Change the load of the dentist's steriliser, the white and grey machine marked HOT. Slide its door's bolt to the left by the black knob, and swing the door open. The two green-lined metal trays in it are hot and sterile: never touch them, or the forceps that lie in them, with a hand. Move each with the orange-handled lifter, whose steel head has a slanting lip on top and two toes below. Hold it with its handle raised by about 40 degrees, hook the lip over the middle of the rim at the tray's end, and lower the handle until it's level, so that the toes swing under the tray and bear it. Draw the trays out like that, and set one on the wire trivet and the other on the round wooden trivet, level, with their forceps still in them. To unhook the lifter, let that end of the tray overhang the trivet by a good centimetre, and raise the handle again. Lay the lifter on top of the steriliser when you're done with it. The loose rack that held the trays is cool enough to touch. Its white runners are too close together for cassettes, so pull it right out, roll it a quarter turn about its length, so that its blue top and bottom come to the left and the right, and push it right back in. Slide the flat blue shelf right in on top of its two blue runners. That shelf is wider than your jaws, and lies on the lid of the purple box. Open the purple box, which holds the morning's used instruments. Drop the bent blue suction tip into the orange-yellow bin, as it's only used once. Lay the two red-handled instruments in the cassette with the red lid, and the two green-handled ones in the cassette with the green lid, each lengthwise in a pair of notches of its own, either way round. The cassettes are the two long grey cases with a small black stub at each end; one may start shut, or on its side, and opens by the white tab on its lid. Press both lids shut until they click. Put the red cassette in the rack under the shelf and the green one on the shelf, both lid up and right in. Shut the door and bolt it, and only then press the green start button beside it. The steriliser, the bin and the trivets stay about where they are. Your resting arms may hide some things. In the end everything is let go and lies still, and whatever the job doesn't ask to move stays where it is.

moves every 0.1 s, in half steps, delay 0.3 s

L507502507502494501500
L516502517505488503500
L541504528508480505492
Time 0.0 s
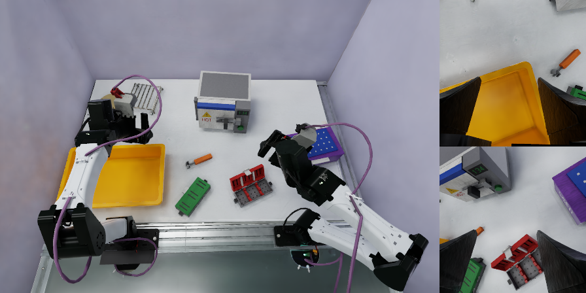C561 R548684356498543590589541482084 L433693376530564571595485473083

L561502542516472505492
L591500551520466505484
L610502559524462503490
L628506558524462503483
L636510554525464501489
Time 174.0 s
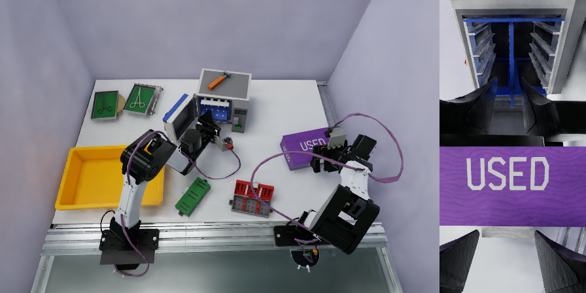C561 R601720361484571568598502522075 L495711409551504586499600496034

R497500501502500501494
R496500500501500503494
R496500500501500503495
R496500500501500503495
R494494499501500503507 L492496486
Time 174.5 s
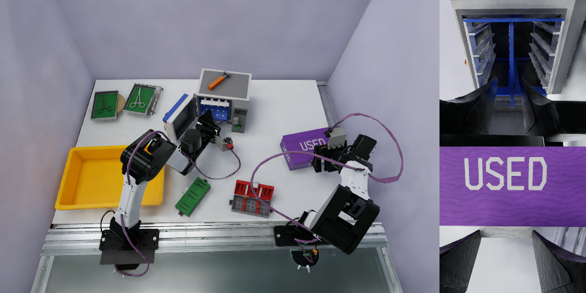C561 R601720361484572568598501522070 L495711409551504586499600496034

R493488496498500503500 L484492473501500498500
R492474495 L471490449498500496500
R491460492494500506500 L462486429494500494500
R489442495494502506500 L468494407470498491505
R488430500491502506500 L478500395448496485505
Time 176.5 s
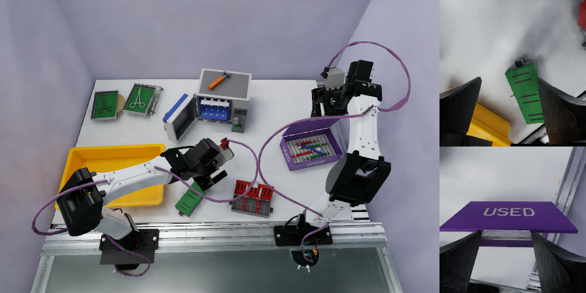C561 R594684392486582555597502522070 L490715344532587539558514420082

R495520539493502496500 L468508476469464516500
R499518525495502497500 L475502480477478511500
R499518516495502497500 L477502481483486508500
R501516510 L474500477486490508500
R502516508 L476500478487492506500
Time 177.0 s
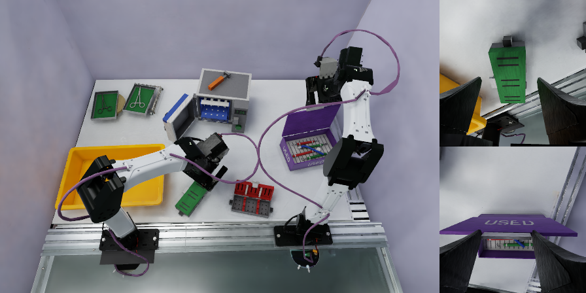C561 R592684402486584553597502522070 L487719339514597520579501439082

R502516508 L476500478487494506500
R502516508 L475500480487494506500
R502516508 L477500481489496507500
R502514504 L482498487492496505500
R504514500 L490498489
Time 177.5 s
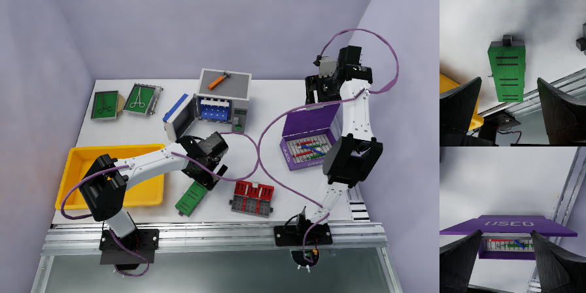C561 R591685403486584553598502522070 L486720338513597518581500441082

R504514498 L496498495
R505512496
R503512495
R501512494
R503510492
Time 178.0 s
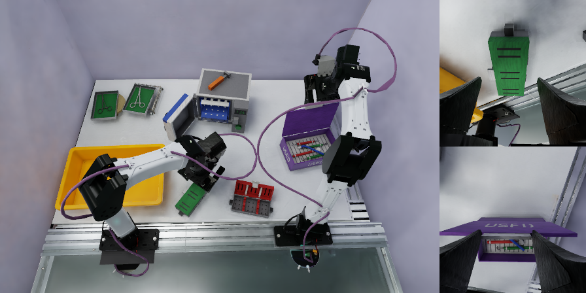C561 R591685405487583553598502522070 L484720336510599514582500443082

R503510492
R503510492
R503510492
R503510492
R503510492
R503510492
R503510492
R503510492
R503510492496500500514 L503508502
R503510492496500500514 L504516505
R502494482496498500511 L507532507502500497500
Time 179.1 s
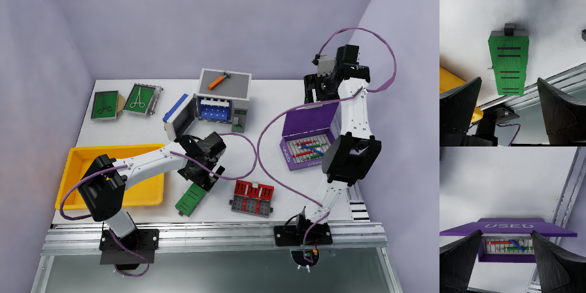C561 R591685405487583554598501522070 L484719336510598514582500443082

R501474475497498501500 L509546508504500498500
R501460461498490503500 L507562507
R502446447501484503500 L509566508
R506446449516462501483 L506568506
R503448453532440498483 L500568500498500503500
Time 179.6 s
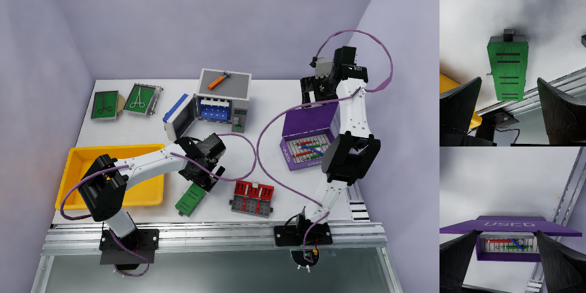C561 R591687404487586550597500524083 L484723337513598516582499443082

R505476447545414495462 L493556496496500507500
R506504445556394490470 L492546495495500508500
R517548447556392485460 L492536495496500507500
R524592454550394479460 L492530495496500507500
R523622460532414480464 L492524495496500507500
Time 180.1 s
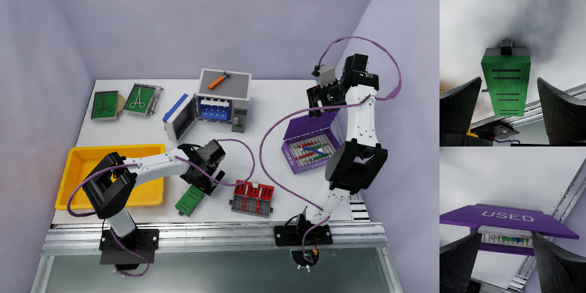C561 R593686393475583550588499547070 L485731337513598516582498443082

R498650442502434497494 L493520496496500507500
R491616454497458505500 L493520496496500507500
R500500500500500500500 L500500500500500500500
R500500500500500500500 L500500500
R498490511 L502496501
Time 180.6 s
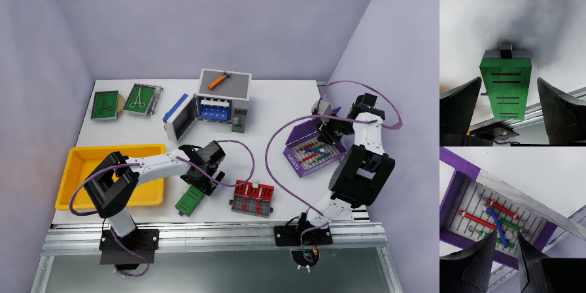C561 R599711378455580540556489582027 L485732337513598516582499443082

R497490508 L502496501
R499486509506500501500 L500496500
R501486510507500500500 L500496500
R501486510507500500500 L498496499
R504482493506498501500 L498500499500500500500
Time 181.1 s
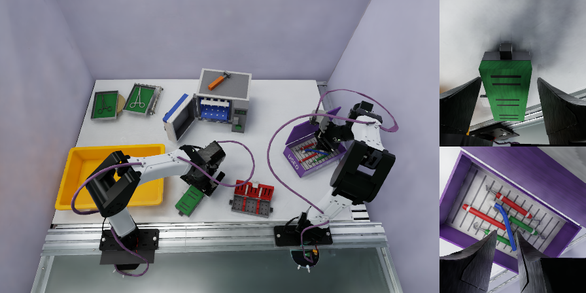C561 R599716376454581536554494584026 L485733337512598516582499443082

R508476476506496501500 L497504498499500502500
R509466463508502505494 L497508498
R510454454513508510494 L495510497498500503500
R496430483525528520490 L495510497
R482408522539544531494 L497508498
R455380561554560545489 L497506498
R444358587566574557493 L497506498
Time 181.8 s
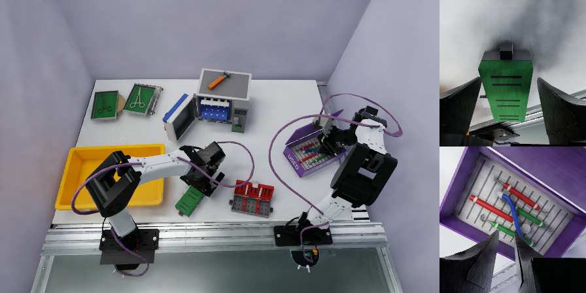C561 R601715370453581536556496583020 L484734337512598515582499443082

R439358591564570556493 L497506498498500503460
R436358588563560551500 L497506498498500503460
R439380582551540539495 L497506498498500503460
R445404574541526528500 L498506499498500503460
R455424573532514517500 L498506499498500503460
